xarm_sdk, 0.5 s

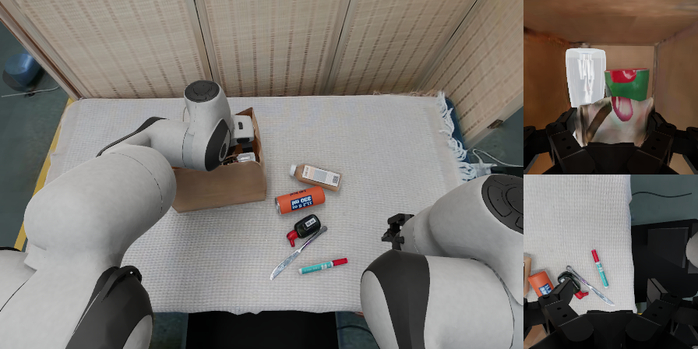R 329 -265 317, -1 0 -100, -100 4 1, 85. L 629 92 124, 2 -6 -100, -98 -19 -1, 76. Camera 224 -29 908, 43 3 -90, 5 -100 -1
right.set_servo_cartesian([329.4, -265.3, 317.2, 179.7, -0.1, -92.6])
right.set_gripper_position(849)
left.set_servo_cartesian([629.4, 92.0, 124.4, -179.3, -3.5, -78.8])
left.set_gripper_position(756)

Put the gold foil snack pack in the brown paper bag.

left.set_servo_cartesian([633.0, 93.2, 100.7, -180.1, -4.8, -79.3])
